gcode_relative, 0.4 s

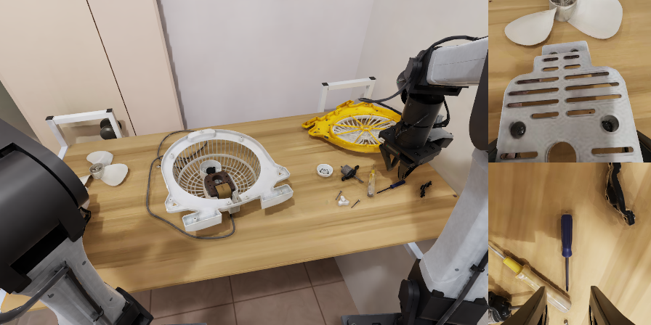R 314 -304 65, 2 -6 -100, -92 -40 1, 31. L 243 409 48, 75 -3 -66, 2 -100 6, 72. Camera -140 38 538, 73 0 -68, -4 -100 -4

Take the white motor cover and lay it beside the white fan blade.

T1 G91 G1 X3.8 Y-9.7 Z1.6 A3.3 B-0.2 C0.1 S30.3
T2 G91 G1 X4.8 Y-1.3 Z1.2 A0.4 B3.6 C-0.7 S68.2
